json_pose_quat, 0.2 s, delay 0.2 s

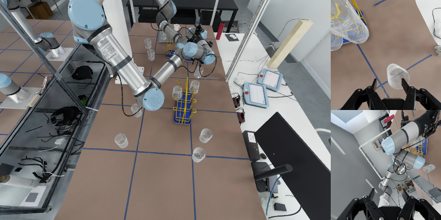R 545 -76 507, -30 95 5, -49 -11 -86, 88. L 671 50 121, 5 -3 -100, 86 -51 5, 79. Camera 403 -1122 1004, -2 57 -82, 100 5 1
{"right": {"position": [0.545, -0.076, 0.507], "rotation": [0.664, -0.684, 0.076, 0.292], "gripper": 0.088}, "left": {"position": [0.671, 0.050, 0.121], "rotation": [0.024, 0.868, 0.496, 0.014], "gripper": 0.079}}

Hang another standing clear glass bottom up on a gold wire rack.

{"right": {"rotation": [0.664, -0.684, 0.077, 0.292]}, "left": {"position": [0.670, 0.049, 0.120], "rotation": [0.024, 0.869, 0.494, 0.014]}}
